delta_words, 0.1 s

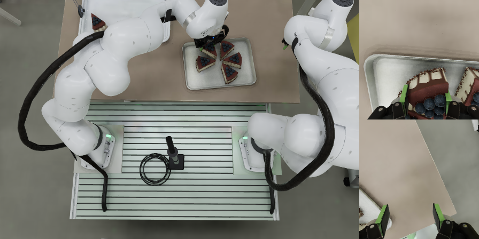R 497 1006 525, 0 100 0, 88 0 -48, 74. L 130 1103 598, -1 100 -1, 97 1 23, 58. Camera 1148, 0 98 21, 100 0 0

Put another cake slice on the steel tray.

R close 1 L down 18 away 1 tipaway 0 close 1
